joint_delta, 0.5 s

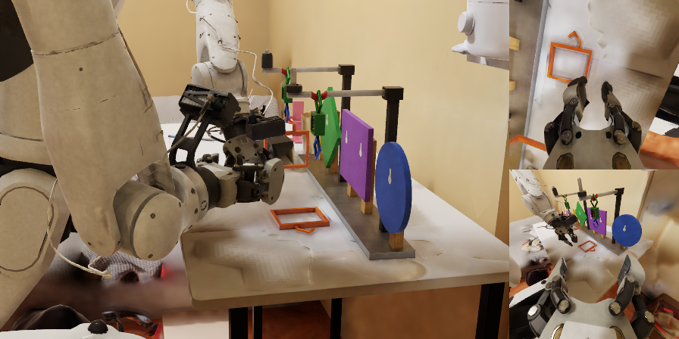R joints 28 -16 -95 -99 -34 -9 -74, 292 -293 195, 60 80 -2, 80 -60 -8, 100. L joints 4 -62 38 -103 19 17 -15, 336 11 52, 26 -51 -82, -94 -34 -9, 25. Camera 215 -1115 445, 10 95 -29, 99 -10 0

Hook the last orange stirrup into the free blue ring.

R482563573581448457458501 L454433480568454389415499
